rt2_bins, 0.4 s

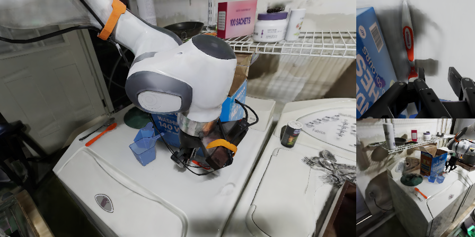R 471 -262 68, 11 28 -95, -99 3 -10, 34. Camera 189 -485 453, 63 55 -55, 62 -78 -8

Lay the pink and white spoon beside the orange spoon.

0 141 102 126 151 100 104 151
